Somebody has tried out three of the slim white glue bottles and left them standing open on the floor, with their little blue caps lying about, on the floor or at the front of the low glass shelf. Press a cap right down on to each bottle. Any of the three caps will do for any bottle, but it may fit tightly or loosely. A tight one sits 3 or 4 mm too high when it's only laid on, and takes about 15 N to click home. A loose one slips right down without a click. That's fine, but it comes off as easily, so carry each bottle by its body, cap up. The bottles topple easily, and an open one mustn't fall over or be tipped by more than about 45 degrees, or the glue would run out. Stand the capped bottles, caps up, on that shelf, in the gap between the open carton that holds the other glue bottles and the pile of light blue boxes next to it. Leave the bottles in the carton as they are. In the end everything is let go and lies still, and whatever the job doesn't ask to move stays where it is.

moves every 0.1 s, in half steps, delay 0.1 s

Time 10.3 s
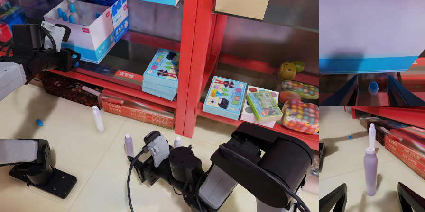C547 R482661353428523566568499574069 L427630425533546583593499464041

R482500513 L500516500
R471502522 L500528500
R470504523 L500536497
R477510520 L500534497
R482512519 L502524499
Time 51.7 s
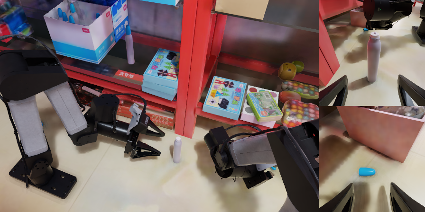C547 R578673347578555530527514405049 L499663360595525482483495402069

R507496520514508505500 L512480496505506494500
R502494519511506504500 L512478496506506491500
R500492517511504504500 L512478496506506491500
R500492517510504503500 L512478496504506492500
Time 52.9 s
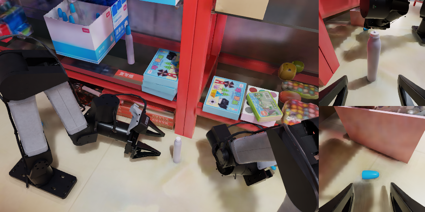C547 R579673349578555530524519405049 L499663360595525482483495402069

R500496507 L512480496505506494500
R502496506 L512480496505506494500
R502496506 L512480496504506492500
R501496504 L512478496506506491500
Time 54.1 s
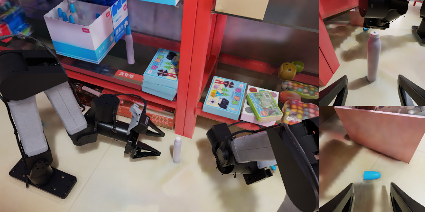C547 R579673349578555530522521405049 L499663360595525482483495402069

L512480496504506492500
L512480496504506492500
L512480496505506494500
R513510508500498500491 L521470494507508490500
R528520511500498500491 L527460492508510487500
R537530502492496499495 L544464489508510487500
R535538486481494494500 L554474485507510490500
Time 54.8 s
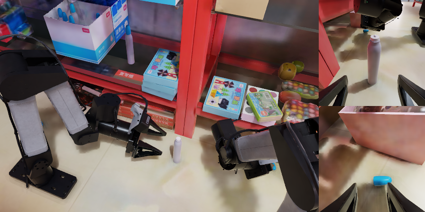C547 R582673354578554533519530407041 L501661360595524481482496402069

R522532483479492496500 L546484488506506491500
R512526483480492497500 L541488494504502492500
R507522482483492498500 L540488497502500493500
R505522484486494498500 L540486497502500493500
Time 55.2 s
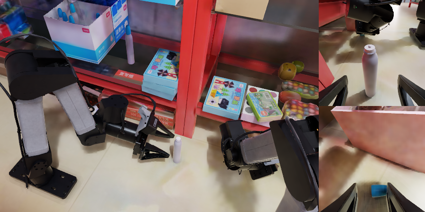C547 R585676354578554532520527406041 L506661357595522478478498402069

R504522482486494498500 L538484497502500493500
R504524479487496500500 L533484498502500493500
R504524479487496500500 L529482498502502493500
R502522479487496500500 L529482498502502493500
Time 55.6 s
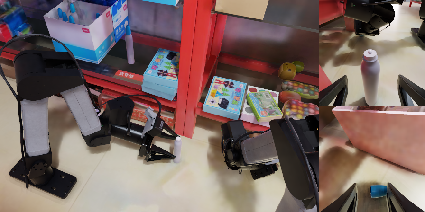C547 R586676355578553532521526406041 L510662357595523479478499402069

R500518480489496498500 L530482497501502494500
R500514483490496500500 L529486496
R501514482490496500500 L522486496
R501514482492496499500 L518488497
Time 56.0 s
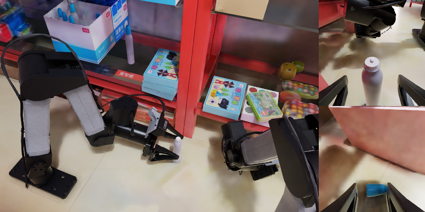C547 R586677355578554532521525406041 L513662357595522479478500402069

R501514482490496497500 L515486496
R501512482490496497500 L513484498
R501512482490498497500 L513484498501502494500
R501512482490498497500 L513484498501502494500
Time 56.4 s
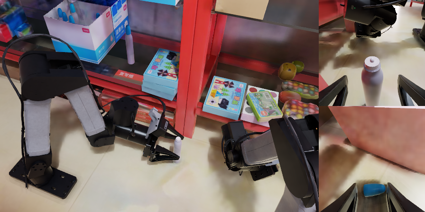C547 R586677355578554532522525406041 L513663357595523479478499402069

R501512482492498499500 L513484498501502494500
R502512483492498499500 L513484498501502494500
R500512483492498499500 L513484498501502494500
R500512483492498499500 L512484499
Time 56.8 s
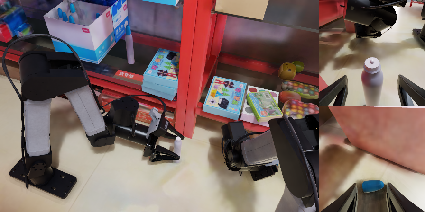C547 R586677354578554532522525406041 L514662357595522479478500402069

R501512484492498499500 L509488498
R501512484492498499500 L504492499
R501510484492498499500 L503494498
R501510484492498499500 L502496499
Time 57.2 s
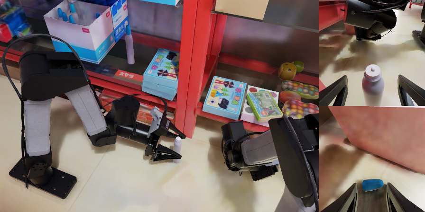C547 R586677354578554532522525406041 L515661356595521478478500402069

R501510484492498499500 L502496499
R501510484492498499500 L503496500
R501510484492498499500 L503496500
R501510484492498499500 L503496500
R500508487493498498500 L502496499
R500506493 L503496500
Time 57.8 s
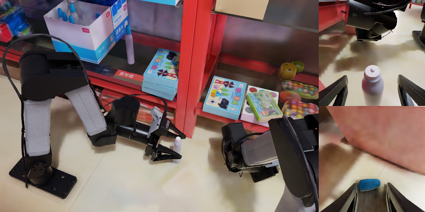C547 R586678353578555531522523405041 L515661356595521478478500403069

R501504494 L502496499
R501504494 L503496500
R501504494 L502496499
R501502494 L502496499
R501502494 L502496499
R499502496 L503496500
R499502496 L502496499
R502500499500500497513 L502496499
R501498502504502495513 L502496499
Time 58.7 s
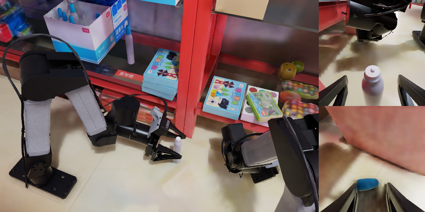C547 R586678353578555531522522405044 L515661356595521478478500403069

R507498502507502492507 L503496500
R512496503511502492500 L503496500
R514496499508502491500 L503496500
R516498495500502493500
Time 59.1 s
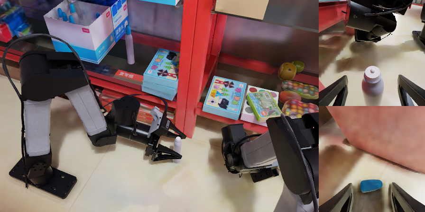C547 R587678354578552533522527406053 L515661356595521478478500403069

R519500496498502494500
R515500496
R509500496
R505500496
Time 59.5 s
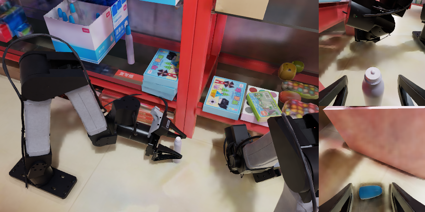C547 R589678354579551533521527406053 L515661356595520478478500403069

R505500496
R503500498
R503500498
R502500496
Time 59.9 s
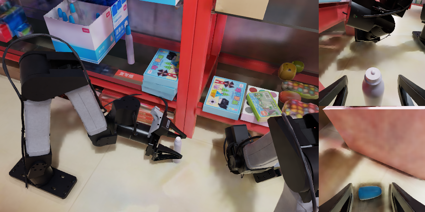C547 R589678354580551533522527406053 L515661356595520478478500403069

R503500498
R503500498
R503500498
R503500498
R503500498
R502500496
R502500496
R502500496
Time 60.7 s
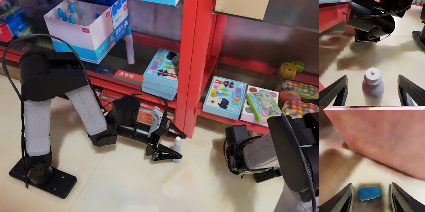C547 R589678354580550533522527406053 L515661356595520478478500403069

hold
R503502498499500498488
R503506498499500498488
R502506499499500498485
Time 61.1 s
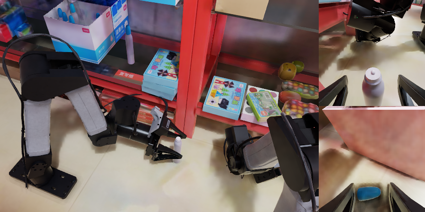C547 R589679354580550533522526406045 L515661356595520478478500403069

R502506499500500500491
R500506500500500500489
R499504498498500501493
R499504498
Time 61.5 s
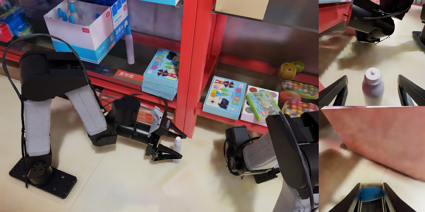C547 R589679354581549533522526406030 L515661356595520478478500403069

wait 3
R499502498498500501491
R499502498498500501491
R492488496500500503491
R484476492
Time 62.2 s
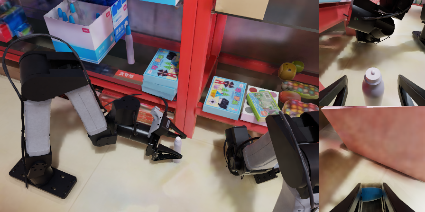C547 R590679354581549532522525406029 L515661356595520478478500403069

R468460487
R452444493512500503490
R460446513524500505490
R477454530531504504490
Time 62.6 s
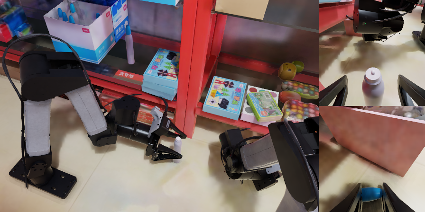C547 R586677347581553527523514404029 L515661356595520478478500403069

R489466526525504504490
R492472523520502500490
R491472522517502500490
R491472522516500501490
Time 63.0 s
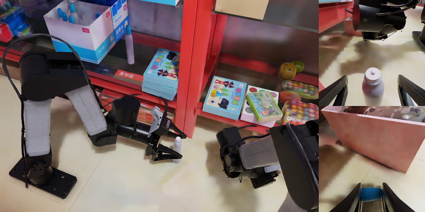C547 R585676348580552529522519404029 L515661356595520478478500403069

R491472522517500500490
R491472522514500499490
R493472520514500499490
R491472522514500499490
R491472522514500499490
R491472522516500501490
R491472522516500501490
R491472522514500499490
R491472522514500499490
R491472522516500501490
R492472523517500500490
R492472523516500501490
R491472522514500499490
R491472522514500499490
R491472522514500499490
R492472523514500499490
R492472523516500501490
R492472523514500499490
R491472522514500499490
R495480516512500499490
R498492507504500499490
R500500500500500500490
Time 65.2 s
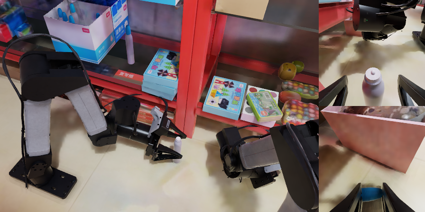C547 R585676348580552529521520404029 L515661356595520478478500403069

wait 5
R490490490498498501490
R480480480
R463476468495490514490
R452474466499484526490
R454490469495478534490
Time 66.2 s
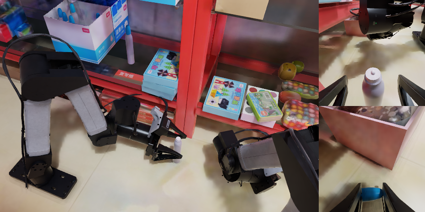C547 R582674342579555526525511404029 L515661356595520478478500403069

R458508471488474537490
R459516476478468534490
R458514481474462532490
R460506487476460531490
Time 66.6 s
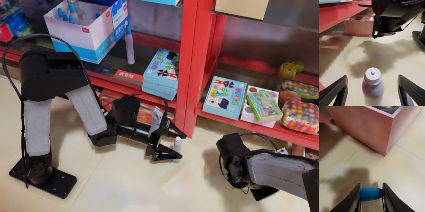C547 R578673337567567531532512406029 L515661356595520478478500403069

R463498488476456531490
R465492486474456529490
R464488485474452529490
R462486489477452530490
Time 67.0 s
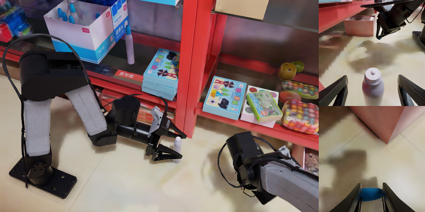C547 R573673333549582531549504413029 L515661356595520478478500403069

R459480496481452532490
R454478499484452532490
R453478498487450532490
R451484494490450533490
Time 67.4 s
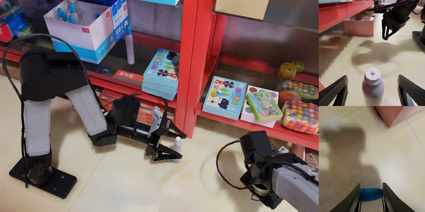C547 R570673328534591525563499422029 L515661356595520478478500403069

R451490494491450534490
R452500499495456534490
R456508501498462531490
R464520502501470524490
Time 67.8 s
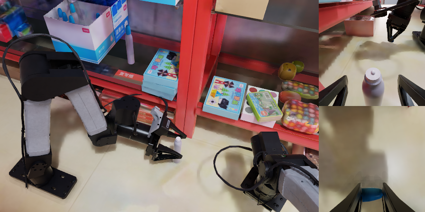C547 R565675324513597520578503437029 L515661356595520478478500403069

R470532500502476519490
R478530497500484513490
R483524498500490510490
R487512502503494508490
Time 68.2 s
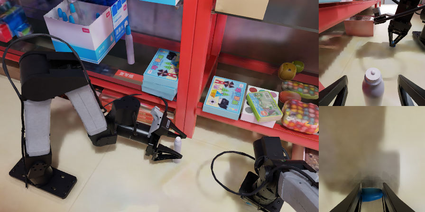C547 R563679323505598520583507444029 L515661356595520478478500403069

R490504503504494505490
R491500504504496505514
R491500504504496505513
R492500503504496505509
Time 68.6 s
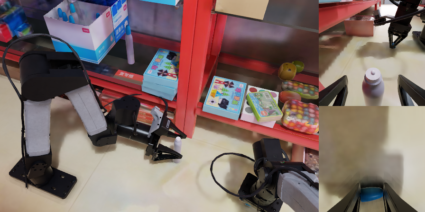C547 R562680323504598520583508445032 L515661356595520478478500403069

R491498504504496505500
R492498506504496505500
R492498506504496505500
R492480506504496505500
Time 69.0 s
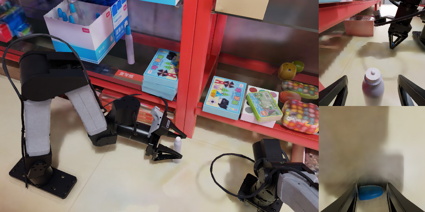C547 R562681323504598520584508446041 L515661356595520478478500403069

R492462506504498505500
R490456510503512510500
R491452524506528515500
R491460524503540520500
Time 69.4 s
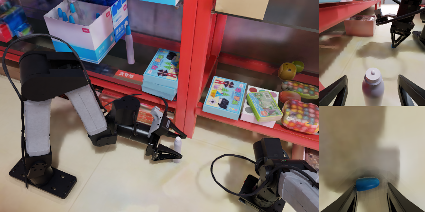C547 R562678321503599516583506444041 L515661356595520478478500403069

R490466520500548523500
R489472518499550526500
R487472520499552526500
R487474520499552526500
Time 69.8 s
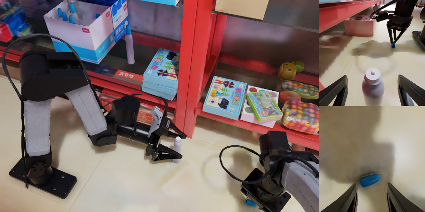C547 R562675321498599512567510427041 L515661356595520478478500403069

R486476518498552524500
R488476517498554524500
R489478518498554524500
R489480518498554524500
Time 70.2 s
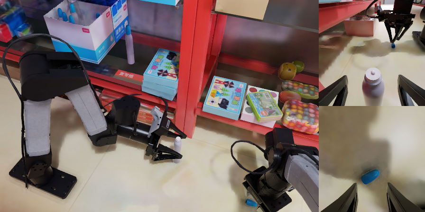C547 R562674321492599508545511412041 L515661356595520478478500403069

R489480518498552524500
R488482517496552525500
R489482518496552525500
R489484518496552525500
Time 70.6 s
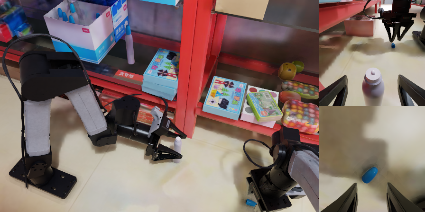C547 R561674321484599506520509402041 L515661356595520478478500403069

R489486518497552522500
R489488518497554522500
R489488518495554524500
R490490517495554524500
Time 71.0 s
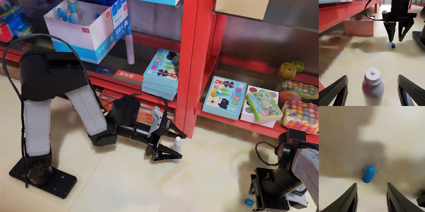C547 R561674321478597506497506400041 L515661356595520478478500403069

R489492516495552524500
R491492514499538518500
R490492513501524514500
R491494512503512510500
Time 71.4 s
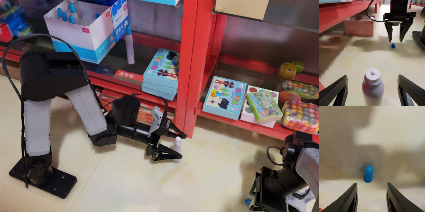C547 R561674321471595508472499404041 L515661356595520478478500403069

R493494510503508508500
R493494510505506506500
R493494510504504505500
R494494509504504505500
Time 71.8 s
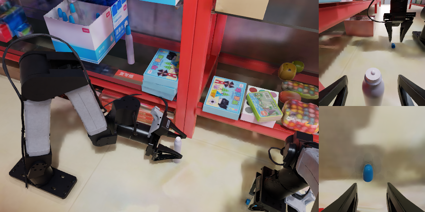C547 R560674322470595508469498405041 L515661356595520478478500403069

R496494511504504505500
R496494511505504504500
R496494511505504504500
R496492511505502504500
R496492511505502504500
R496492511505502504500
R496492511505502504500
R496492511505502504500
R496492511505502504500
R496494511505502504500
R497494510505502504500
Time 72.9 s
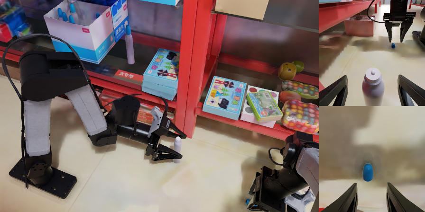C547 R560674322469595508468498405041 L515661356595520478478500403069

R499494508
R499496506
R501496504
R502496506
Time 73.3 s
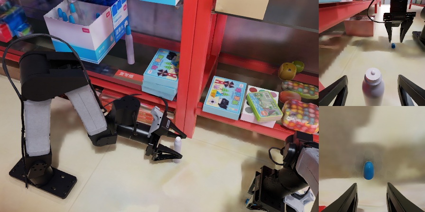C547 R559674322468594509468498405041 L515661356595520478478500403069

R502496506
R501496504
R501496504
R506506505502504499500
R509514506503506500500
R511520502502508499500
R507524492498508501500
R503518490497506502500
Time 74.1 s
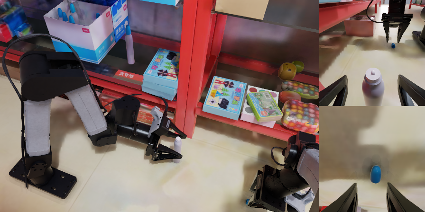C547 R561675324469594513465501406041 L515661356595520478478500403069

R500518490
R497520492
R497524492
R497522492
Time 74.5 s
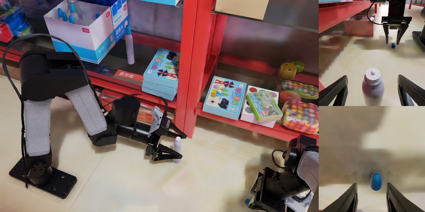C547 R562678324469594514463501407041 L515661356595520478478500403069

R496516491
R496510491
R497506492
R498506494
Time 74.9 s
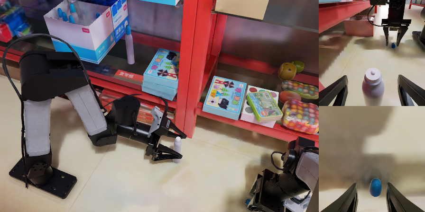C547 R562679324469594513463501407041 L515661356595520478478500403069

R498506494
R498506494
R495506494
R495506494
R496504495
R498504497
R498504497
R498504497
R498502497
R498502497
R498502497
R498502497
R498502497
R498502497
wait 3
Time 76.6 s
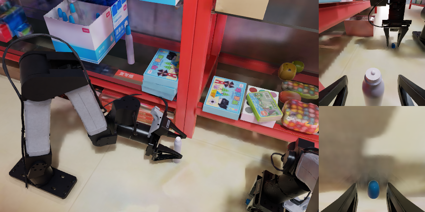C547 R561680323468594512463500407041 L515661356595520478478500403069

hold
R500500500500500500482 L493508500500500500492
R500500500500500500482 L487516502500500500492
R500500500500500500484 L487520502498500501488
R500500500500500500492 L485530496498500507492
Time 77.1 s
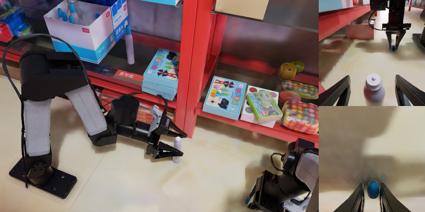C547 R561680323468594512463500407022 L516658357596517478478503403059

L483534498496500511500
L485532496497500510500
L486530498496500508500
L486530498496500508500
R500500500500500500484 L486532498496500508493
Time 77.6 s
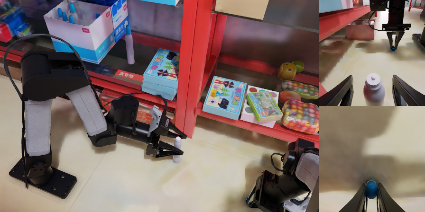C547 R561680323468594512463500407016 L516659357596517479478503403054

R500500500500500500484 L485532496497500510493
R500500500500500500485 L485532496496500511500
R500500500500500500485 L485532496496500511500
R500500500500500500485 L485530496496500508500
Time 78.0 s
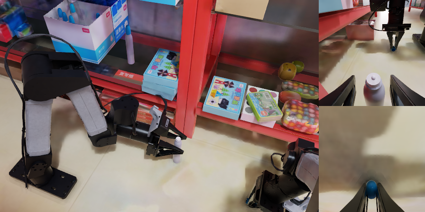C547 R561680323468594512463500407015 L516659357596517479478503403048

L486530498496500508500
R499480506503496498490 L486530498497500510493
R498458511506492495490 L486532498496500511493
R496448525520480490490 L486530498497500510491
